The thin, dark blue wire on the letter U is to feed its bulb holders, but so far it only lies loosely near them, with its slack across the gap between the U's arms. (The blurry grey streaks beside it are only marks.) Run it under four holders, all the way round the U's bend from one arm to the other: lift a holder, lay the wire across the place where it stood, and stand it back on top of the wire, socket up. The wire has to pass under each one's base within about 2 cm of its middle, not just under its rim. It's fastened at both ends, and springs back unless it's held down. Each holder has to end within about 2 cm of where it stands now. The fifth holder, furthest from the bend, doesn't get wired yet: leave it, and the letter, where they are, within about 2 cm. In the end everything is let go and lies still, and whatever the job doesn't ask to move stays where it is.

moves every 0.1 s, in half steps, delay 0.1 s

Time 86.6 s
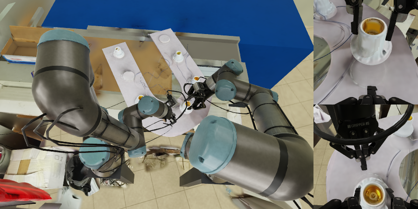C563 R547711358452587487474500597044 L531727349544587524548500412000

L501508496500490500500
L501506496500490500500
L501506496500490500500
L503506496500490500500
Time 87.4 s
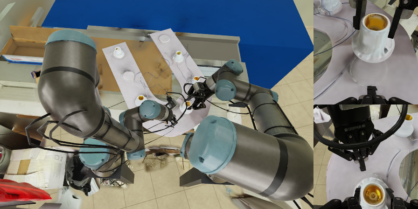C563 R547711358452587487474500597044 L531729349542587527555500417000

L500506498500492500500
L500504498500494500500
hold
hold
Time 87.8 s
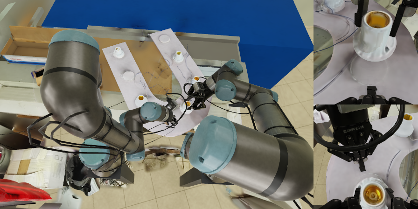C563 R547711358452587487474500597044 L531729348541587529558500419000

hold
hold
hold
hold
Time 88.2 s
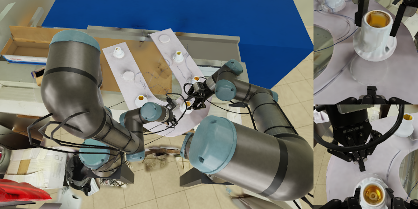C563 R547711358452587487474500597044 L531729348540587529559500419000

L500484512500516500521
L499468526500534500521
L499454538500548500521
L500444548500558498521
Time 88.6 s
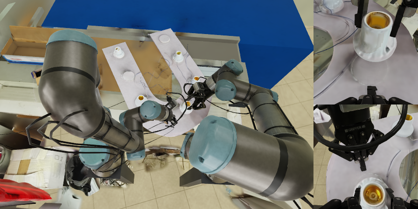C563 R547711358452587487474500597044 L530728349541587527554500416003

L499440556500564498514
L498440560500568498500
L498440564501568496500
L497442568501568496500
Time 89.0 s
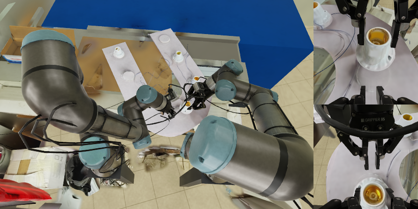C563 R547711358452587487474500597044 L530722355546587515531500405021

L498448564501560496500
L496456558501554496500
L497462552500546498500
L496470546500540498500
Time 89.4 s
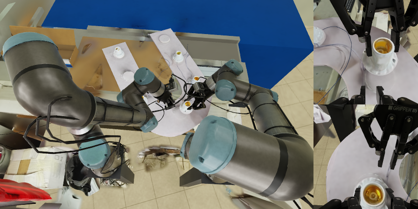C563 R547711358452587487474500597044 L530716363549587502505500400021

L496480544500534498500
L498490544500532498500
L498496546500530498500
L498502548500530498500
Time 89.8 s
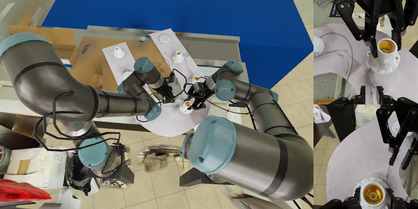C563 R547711358452587487474500597044 L529714368549587495490500401021

L498506548500530500500
L498510548500530500500
L496512548500530500500
L496514544500528498500
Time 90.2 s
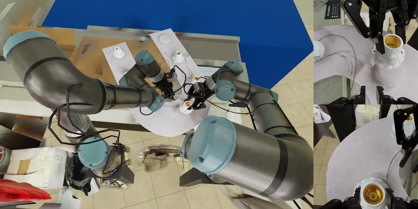C563 R547711358452587487474500597044 L529715374548587488477499403021

L496516544500528498500
L496518542500528498500
L498522542500528498500
L499522540500528500500
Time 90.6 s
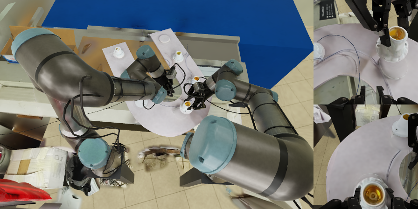C563 R547711358452587487474500597044 L528717379547587483466500406021

L499524540500528500500
L497526536500528500500
L497526534500526498500
L498524532500524498500
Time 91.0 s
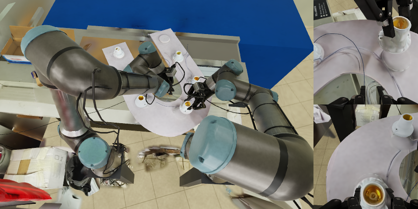C563 R547711358452587487474500597044 L528720383544587477455499411021

L498524528500522498500
L499518522500516498500
L500518514500510500500
L501518508500506500500
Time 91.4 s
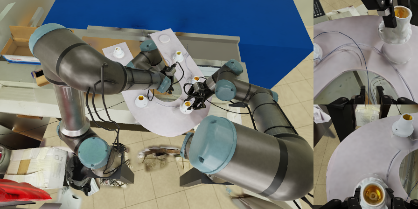C563 R547711358452587487474500597044 L528723386542587473447500415021

L503518504
L504520503
L504518503
L504518503
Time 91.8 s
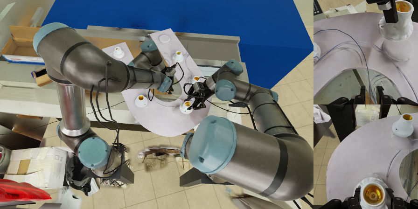C563 R547711358452587487474500597044 L528726387542587472446499416021

L504516501
L502516500
L502514500
L502512500
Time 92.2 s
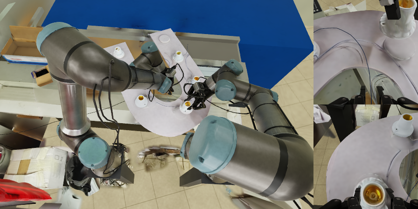C563 R547711358452587487474500597044 L528728387542587472446499416021

L502512500
L502510500
L502510500
L502508500
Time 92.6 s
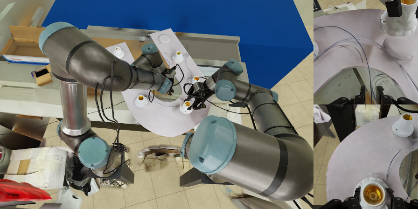C563 R547711358452587487474500597044 L528729387542587472446499416021

L502508500
L502508500
L502508500
L500508500
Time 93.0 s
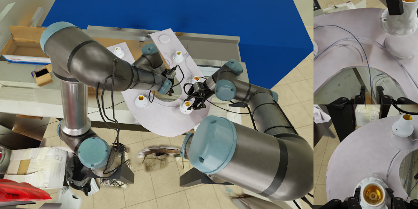C563 R547711358452587487474500597044 L528730387542587472446499416021

L500508500
L500508500
L502508500
L502506500
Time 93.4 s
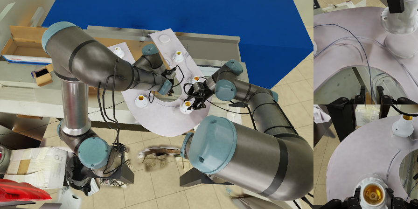C563 R547711358452587487474500597044 L529731387542587472446499416021

L502504500
hold
hold
hold
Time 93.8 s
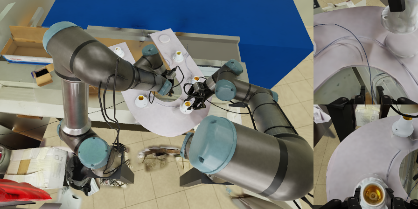C563 R547711358452587487474500597044 L529732387542587473446499416021

hold
L500502500
L500504500
L500504500500500500479
L500502500500500500479
L500502500500500500479
hold
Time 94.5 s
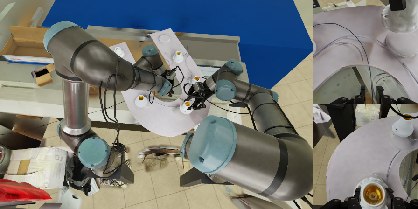C563 R547711358452587487474500597044 L529732387542587473446500416017

L500500498500500500486
hold
L501484492500484500500
L502468486500468500500
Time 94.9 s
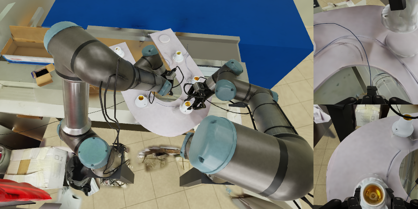C563 R547711358452587487474500597044 L529732387542587473446499416001

L504446456502456500499
L504430426502448498499
L504442422502450498499
L504458424500454498499
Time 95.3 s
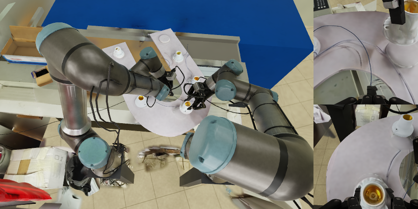C563 R547711358452587487474500597044 L529727382545587480460500408001

L502476436500458498499
L503488448500464498499
L502494452500464500499
L502498454500466500499
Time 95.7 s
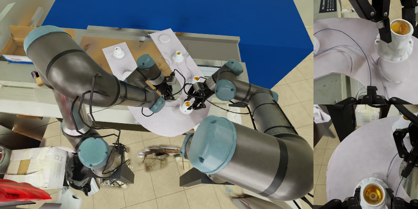C563 R547711358452587487474500597044 L530724374549587488477500403001

L502498454500464500499
L504498458500466500499
L504500458500466498499
L504500458500466498499
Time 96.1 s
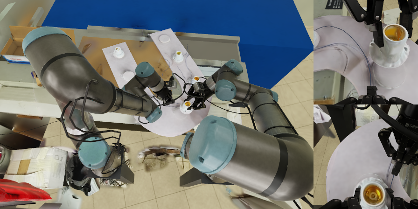C563 R547711358452587487474500597044 L530724368549587495491500400001

L504500456500466498499
L502500458500468500499
L502500458500468500499
L502500458500466500499
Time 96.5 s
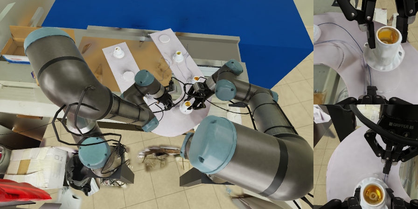C563 R547711358452587487474500597044 L530724363550587502505500400001

L502500458500466500499
L504500458500466498499
L503500460502468498499
L503500464502472498499
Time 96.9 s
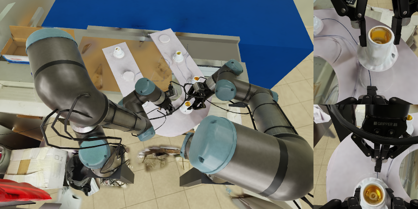C563 R547711358452587487474500597044 L530725358549587509519500402001

L502498468502474498499
L502498470500476500499
L502498472500478500499
L501498476500480500499
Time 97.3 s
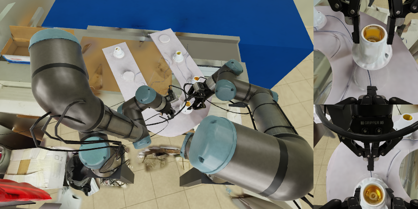C563 R547711358452587487474500597044 L531725353548587515530500405001

L501500480500484500499
L500504484500484500499
L502506488500482500499
L501508492500482498499
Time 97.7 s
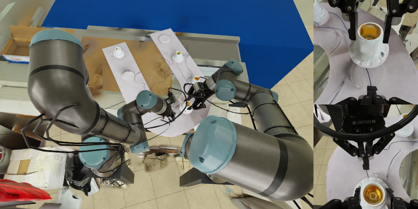C563 R547711358452587487474500597044 L531725351546587519537500407001

L501510494500482498499
L501510494500482498499
L501512496500484500499
L501510496500486500499
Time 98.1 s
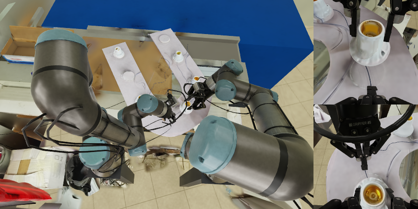C563 R547711358452587487474500597044 L531726350545587522544500410001

L501508496500488500499
L501508496500488500499
L500508498500490500499
L500508498500490500499
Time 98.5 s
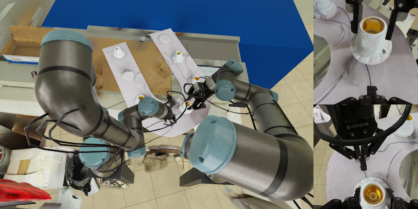C563 R547711358452587487474500597044 L531727349544587524549500413001

L500506498500490500499
L500506498500490500499
L500506498500490500499
L501506496500490500499
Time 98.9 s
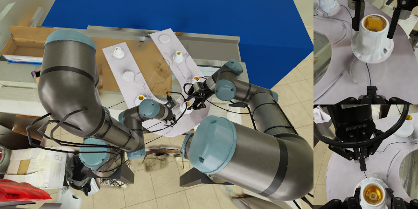C563 R547711358452587487474500597044 L531728349543587526553500415001

L501508496500490500499
L501508496500490500499
L500508498500490500499
L500506498500492500499
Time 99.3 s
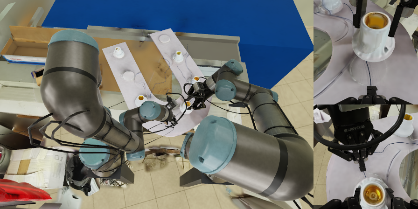C563 R547711358452587487474500597044 L531729348541587528556500417001

L500504500502494500499
hold
hold
hold
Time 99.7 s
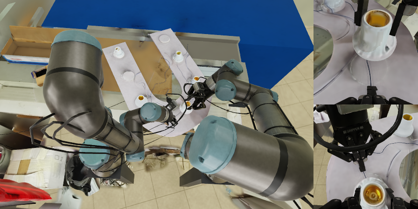C563 R547711358452587487474500597044 L531730348541587529558500419001

hold
hold
hold
hold
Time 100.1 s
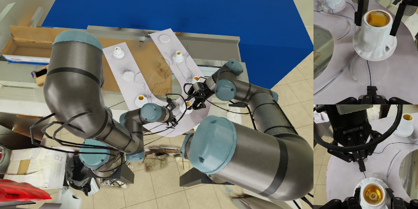C563 R547711358452587487474500597044 L531730348540586530559501419001

R494508497 L500500498
R488516496 L502500498
R483524494 L503500496
R479528491 L503500496
R479528491 L503500496
R479526491 L503500496
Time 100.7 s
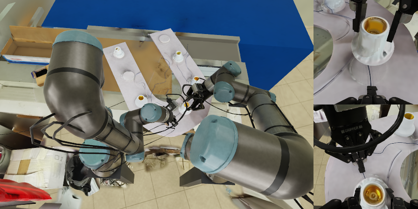C563 R546714358452587487474500597044 L531730348541586530559500419001

R481524493
R483522494 L502500498
R483520494
R485518494 L502500498
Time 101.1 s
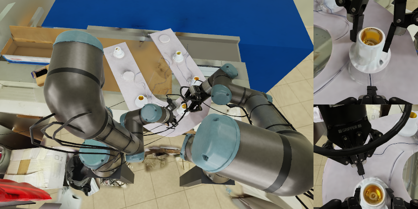C563 R544716357452587487474500597044 L531730348540586530559500419001

R487518494
R489516494 L504500499
R489514494
R490512497
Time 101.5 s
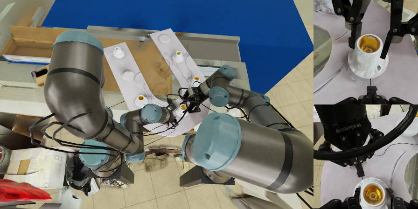C563 R542718357452587487474500597044 L532730347540586530559500419001

R492512497
R494512497
R496512497
R498510498
